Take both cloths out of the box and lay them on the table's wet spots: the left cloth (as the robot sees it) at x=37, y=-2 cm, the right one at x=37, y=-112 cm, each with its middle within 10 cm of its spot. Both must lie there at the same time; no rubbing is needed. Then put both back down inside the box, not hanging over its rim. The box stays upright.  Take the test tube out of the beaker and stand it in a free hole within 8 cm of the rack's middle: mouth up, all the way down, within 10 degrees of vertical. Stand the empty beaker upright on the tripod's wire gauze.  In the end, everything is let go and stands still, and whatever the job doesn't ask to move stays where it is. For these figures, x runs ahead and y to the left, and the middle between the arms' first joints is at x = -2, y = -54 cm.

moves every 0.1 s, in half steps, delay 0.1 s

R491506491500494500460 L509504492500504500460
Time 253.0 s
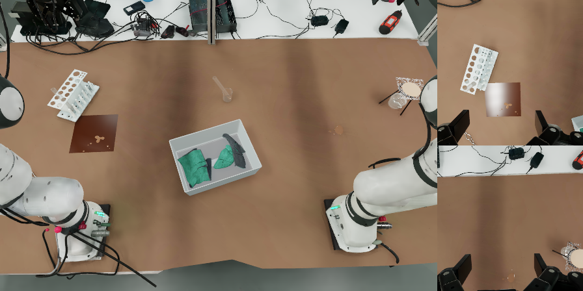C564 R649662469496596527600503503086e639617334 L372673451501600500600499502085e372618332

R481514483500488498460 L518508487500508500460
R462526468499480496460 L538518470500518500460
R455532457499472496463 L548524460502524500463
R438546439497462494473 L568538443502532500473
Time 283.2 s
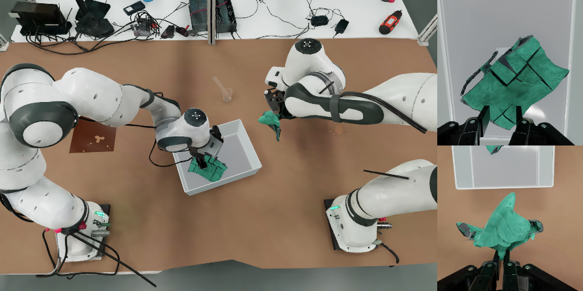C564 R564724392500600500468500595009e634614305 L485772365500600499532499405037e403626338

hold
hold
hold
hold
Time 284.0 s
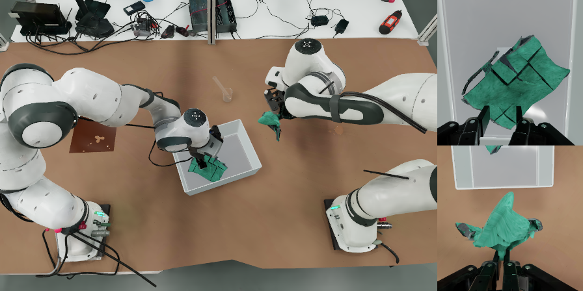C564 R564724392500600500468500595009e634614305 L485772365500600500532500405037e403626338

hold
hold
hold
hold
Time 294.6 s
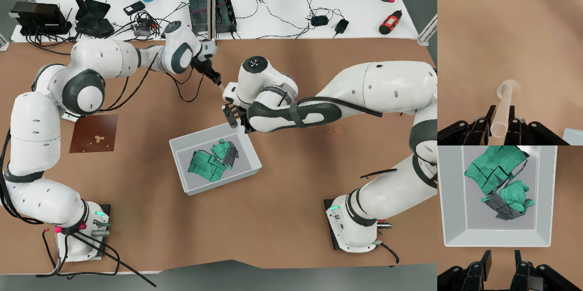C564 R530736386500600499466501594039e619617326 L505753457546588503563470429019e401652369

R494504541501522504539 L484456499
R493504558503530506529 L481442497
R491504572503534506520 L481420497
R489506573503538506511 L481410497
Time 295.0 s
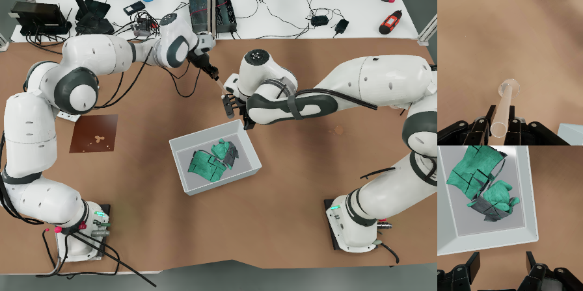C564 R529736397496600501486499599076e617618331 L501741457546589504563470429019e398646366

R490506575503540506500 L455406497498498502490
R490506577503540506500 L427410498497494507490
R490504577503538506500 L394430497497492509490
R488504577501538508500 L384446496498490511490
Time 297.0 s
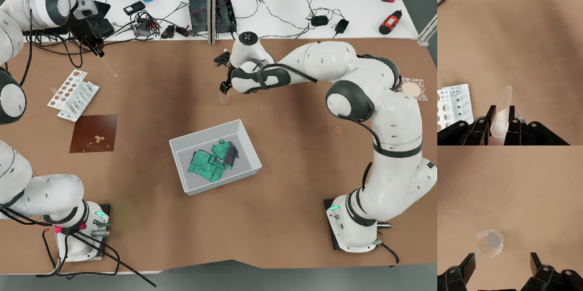C564 R519764454487598515577501564077e599647366 L378710458513599505589491456019e371619336

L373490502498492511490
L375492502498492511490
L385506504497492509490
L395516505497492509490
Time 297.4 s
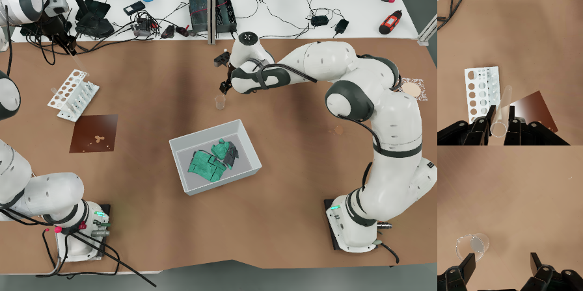C564 R519764454487598515577500564077e599647366 L352708458505600504593497463019e367620338

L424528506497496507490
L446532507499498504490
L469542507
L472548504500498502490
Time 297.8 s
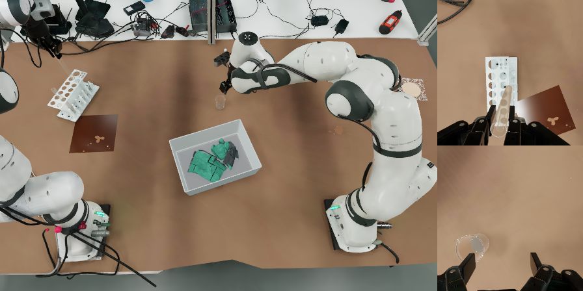C564 R519764454487598515577500564077e599647366 L339715458502600503594499466019e364622341

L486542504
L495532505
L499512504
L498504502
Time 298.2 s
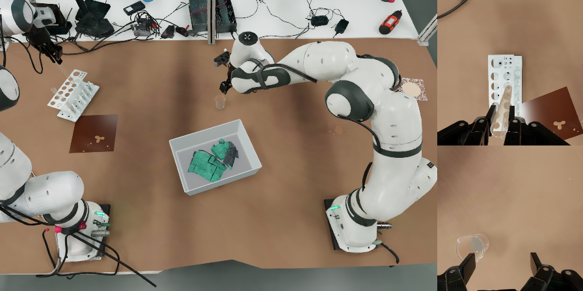C564 R519764454487598515577500564077e598647366 L337722458502600503594499466019e363623343

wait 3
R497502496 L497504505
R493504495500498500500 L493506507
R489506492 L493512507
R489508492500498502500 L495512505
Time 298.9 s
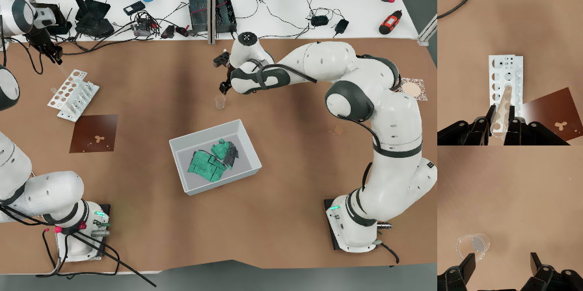C564 R518764453487598515577500564077e598647366 L336723459502600503594499467019e363623344

R493506495 L498508502
R491506495500498502500 L498508502
R489506492 L500512502
R491506493 L500512502
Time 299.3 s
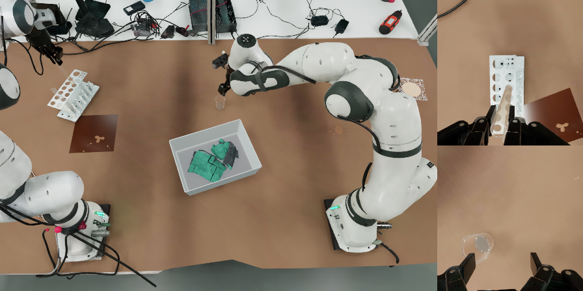C564 R516765452486598515576501565077e598647366 L336724459502600503594499467019e362624344

R491506495502498500500 L500512502
R491506495 L500510502
R491506495 L500510500
R491508495500498500500 L500512502
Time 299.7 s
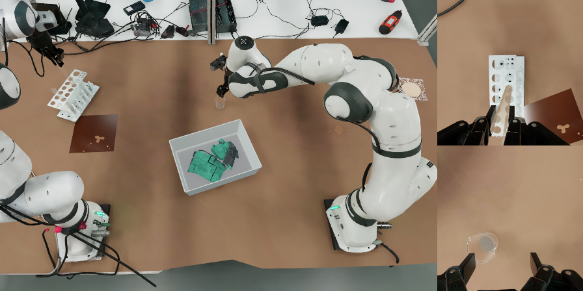C564 R515765450486598515575500566077e597647365 L336726459502600503594499467019e362624345

R491508497 L500512502
R491506497 L498510502
R489506496500498502500 L500510502
R491506493 L500510500
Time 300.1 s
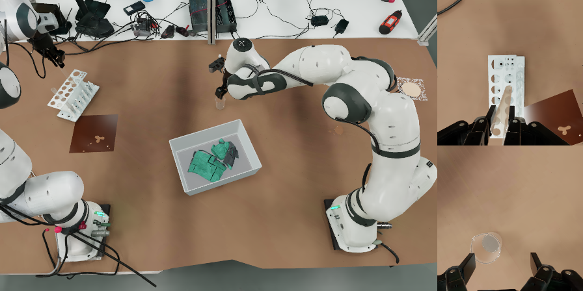C564 R514766449486598515575500567077e596648365 L336728459502600503594499467019e362625346

R491506493 L500510500
R491506493500498500500 L500512502
R489506496 L498512502
R491506495 L498512502
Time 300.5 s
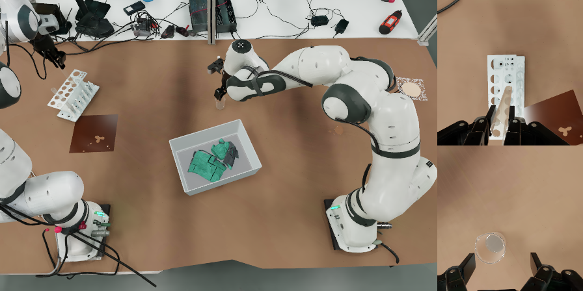C564 R512767448486598515574500568077e596648365 L336730459502600503594499467019e362625346

R491506495500498500500 L500512502
R491506495 L500510502
R491506495 L500510500
R489508496500498502500 L500512502
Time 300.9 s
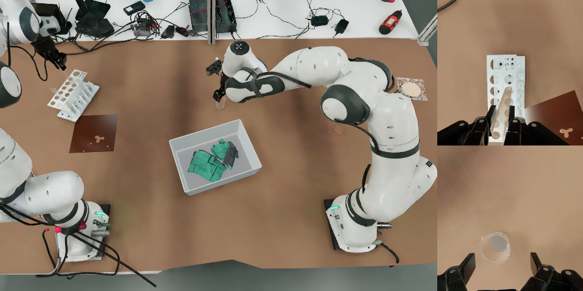C564 R510768446486598515573500568077e595649365 L336732459502600503594499467019e362625347

R489508498 L500512502
R491508497 L500510502
R491510497 L500510502
R491512497502498500500 L500512500
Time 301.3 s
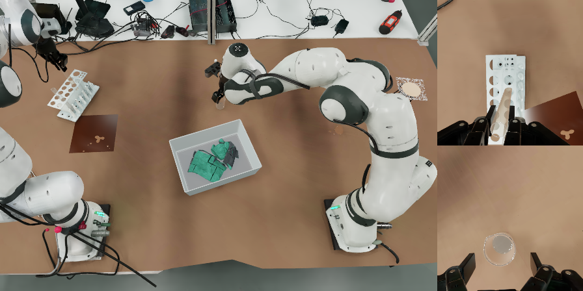C564 R509769445485598515572501569077e594649365 L336734459502600503594499467019e361626347

R492512499 L500510500
R494512503 L500512502
R497512505 L498510502
R496512503 L500510502
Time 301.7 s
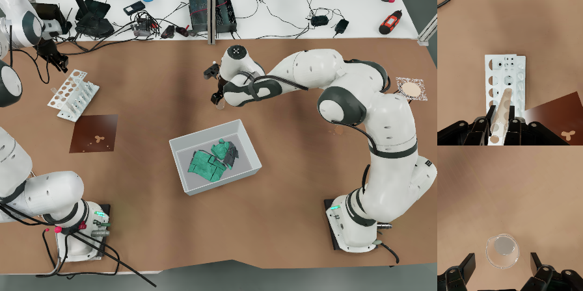C564 R509771445486598515572500569077e593650365 L336736459502600503594499466019e361626348

R494512503 L500512502
R495512505 L500512502
R497512505 L500510502
R497514505 L500510502
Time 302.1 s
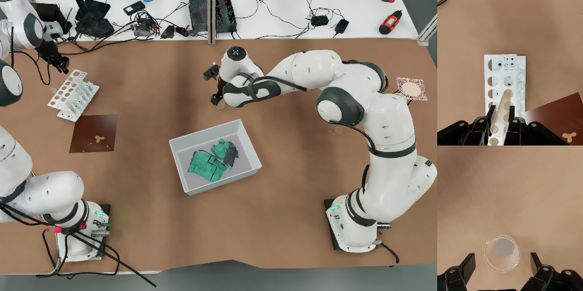C564 R508773445486598515572500570077e593652366 L336738459502600503594499466019e361626348

R495514505 L500510500
R495510505 L500510500
R495512505 L500512502
R497514505 L500512502
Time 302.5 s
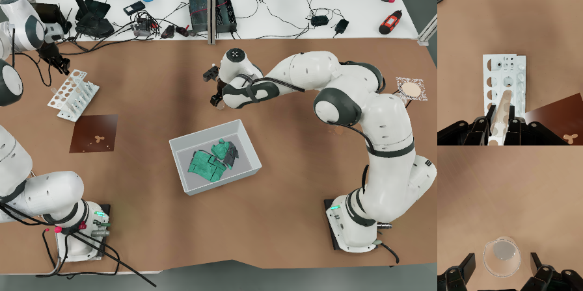C564 R508775446486598515572500570077e592653366 L336739459502600503594499466019e361627349

R497512505 L500510502
R497514505 L500512502
R497512505 L500512502
R496512503 L500510500
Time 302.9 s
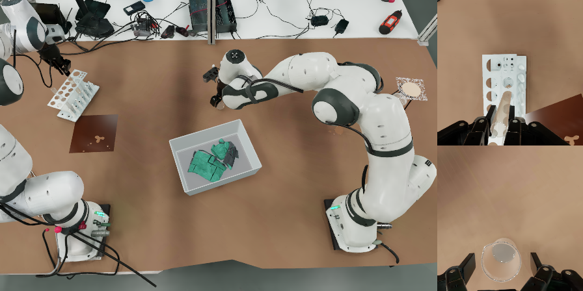C564 R508777446486598515572500570077e591655367 L336741459502600503594499466019e361627350

R495512505 L500512502
R495512505 L500512502
R497510505 L498516502
R498506502 L498516502
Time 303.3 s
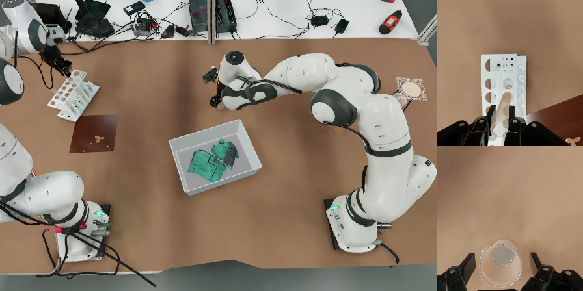C564 R507780446486598515572500570077e591656367 L336744459502600503594499466019e361628350

L500514500
L500514500
L500516500
L500516502
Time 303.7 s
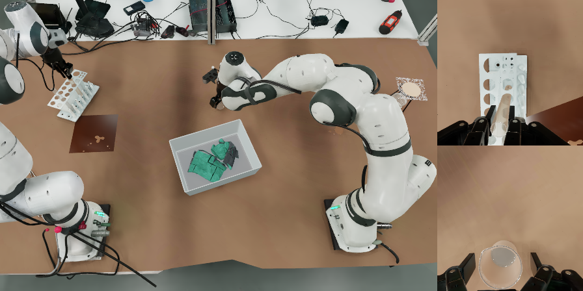C564 R507780446486598515572500570077e590656368 L336746459502600503594499466019e360628351

L500516502
L500516502
L500514502
L500512502
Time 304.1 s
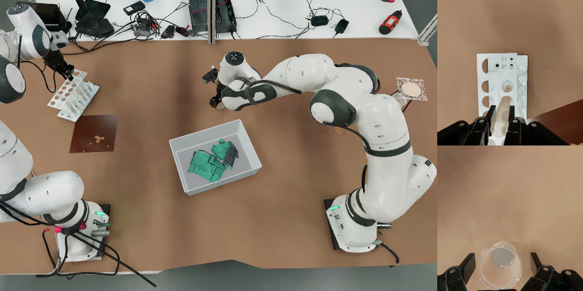C564 R507780447486598515572500570077e590656368 L336749459502600503594499466019e360629352

L500510500
L500510500
L500508500
L500500500
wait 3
R500500500500500500460 L500500500500500500529
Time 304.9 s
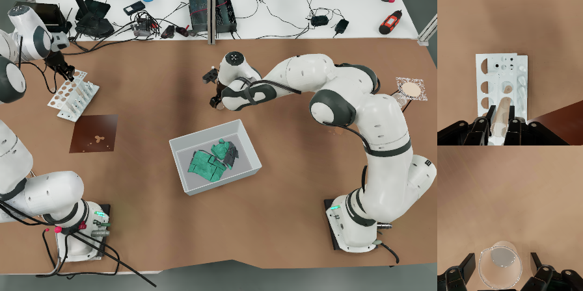C564 R507780447485598515572500570077e590656367 L336750459502600503594499466019e360629353

R500500500500500500460 L500500500500500500529
R500500500500500500460 L500500500500500500529
R500500500500500500460 L500500500500500500520
R500498500500500500460 L500492500500500500511
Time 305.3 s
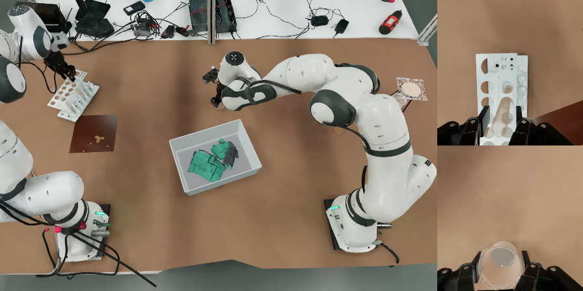C564 R507780447485598515572500570050e590656367 L336750459502600503594499466045e360629352

R500500500500500500460 L500482500
R504488499500502500460 L500460500
R506476499500504500460 L502442498
R512444498500508500490 L502420489
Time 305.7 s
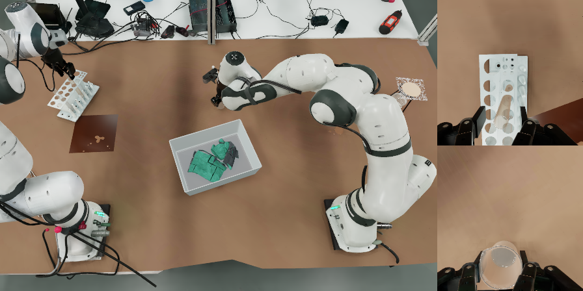C564 R507778447485598516573500569050e591654366 L336743459501600503594500466048e361627349

R516424497500512498490 L505408481
R534398499500516498490 L512412460
R548386496500520498490 L517422441
R576392496500524500490 L517444441
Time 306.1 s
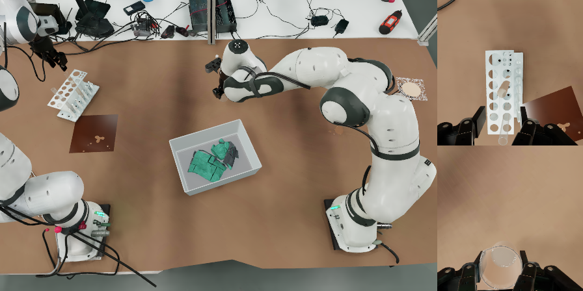C564 R513758447488598518580499559050e597643360 L337725452501600503594500466048e364622340

R592406495498524500490 L512454451
R613438496500524500490 L507474470
R621454497500522500490 L505486481
R627476494500520500490 L503496491
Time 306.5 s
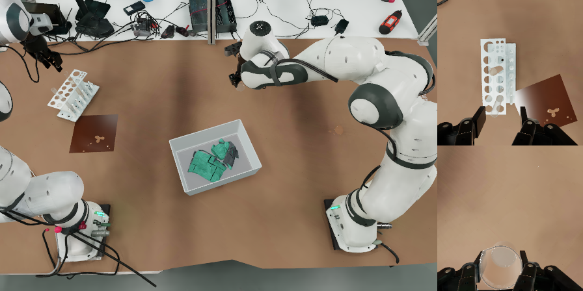C564 R535742447491598519590499544050e608630351 L339717445501600503594500466048e366618331

R629486497500520500490
R632494499500520500490
R627492498500520500490
R629490496500518500490
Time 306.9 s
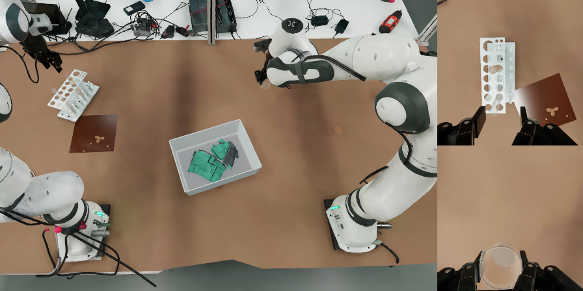C564 R563740447494598520596500529050e619622343 L339717445501600503594500466048e366617330

R629488497502518500490
R629490497502518502490
R629490497500518500490
R629490497500520500490
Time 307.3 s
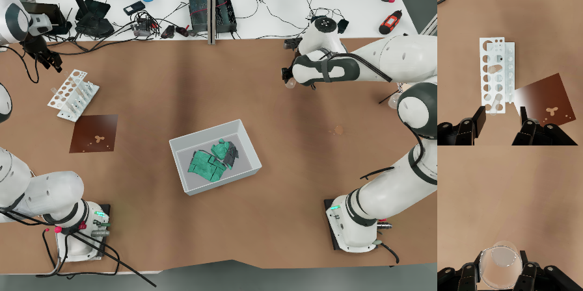C564 R591738447497598521599500515050e628618336 L339717445501600503594500466048e366617330

R627490498500520500490
R629492497500518500490
R632490499500518498490
R630490501502518498490
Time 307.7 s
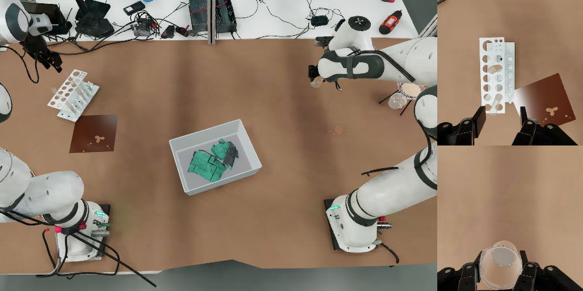C564 R619736447500598521600500499050e635616332 L339717445502600503594499466048e366617330

R627490498500518498490
R629490497500518500490
R630490499500518500490
R628488500500518500490
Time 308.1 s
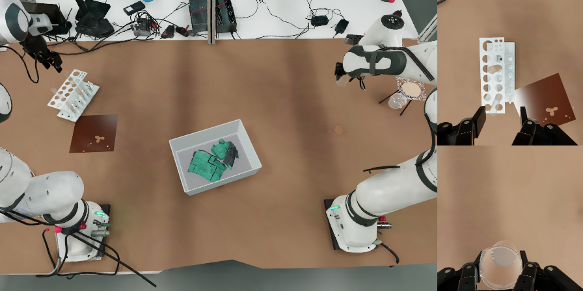C564 R646734447503598521599500485050e639615330 L339717445502600503594499466048e366617330

R628490500500520500490
R628490502498520500490
R628492504498518498490
R629492506498518498490
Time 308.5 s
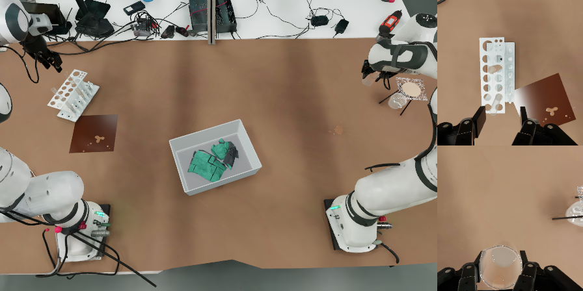C564 R674732447506598520595500470050e643616331 L339717445502600503594499466048e366617330

R630492503500518500490
R630492501500518500490
R628490504500518500490
R624496504498518500490
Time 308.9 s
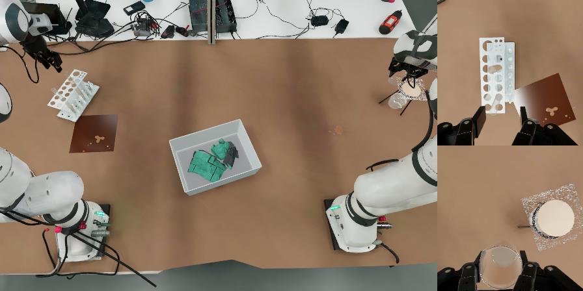C564 R701730446510598520590500456050e646618338 L339717445502600503594499466048e366617330

R624502504498518500490
R602520504498514500490
R576532504498510500490
R543550505500506500490
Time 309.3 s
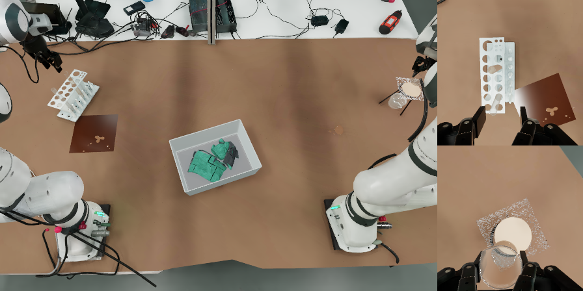C564 R723734446511598517584500446050e650623348 L339717445502600503594499466048e366617330

R533556505500504500490
R513548504e518516521
R505532505e516510512
R503510504
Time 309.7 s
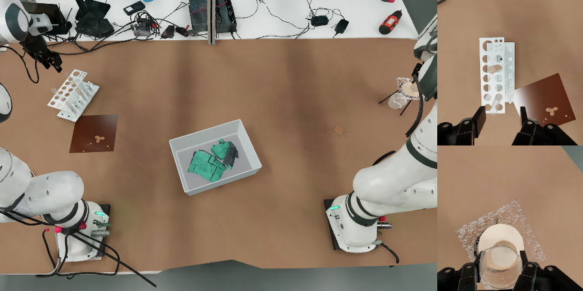C564 R727743447512598517583500444050e652626354 L339717445502600503594499466048e366617330

hold
hold
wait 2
R499504504
R499506508
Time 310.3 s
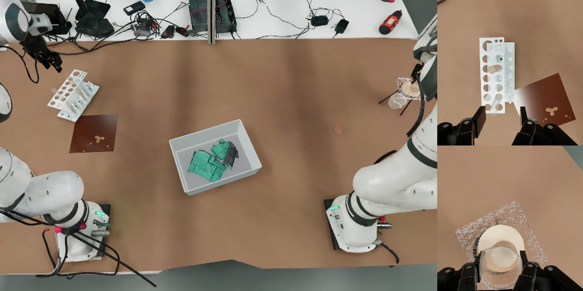C564 R727744447512598517583500445050e653627354 L339717445502600503594499466048e366617330

R498508511
R498510511
R499510506
R501512504
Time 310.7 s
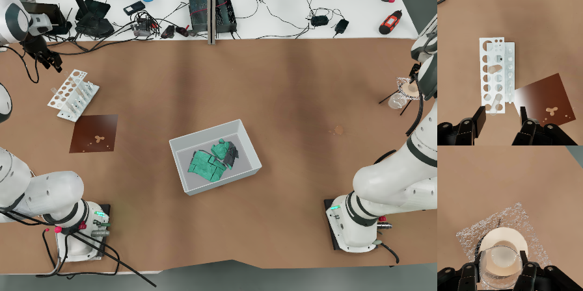C564 R727746449512598517583500445050e653628356 L339717445502600503594499466048e366617330

R500510502
R500510502
R498512500
R500500500
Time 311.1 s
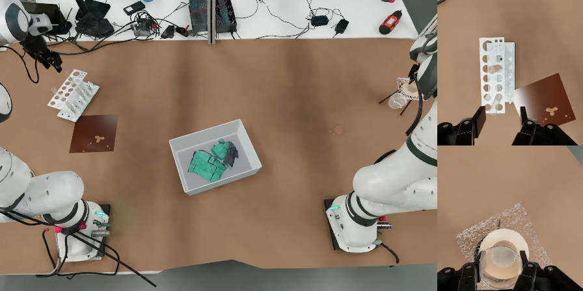C564 R727747449512598518583500445050e653628357 L339717445502600503594499466048e366617330

hold
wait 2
R500500500500500500527
R500500500500500500527
R500500500500500500527
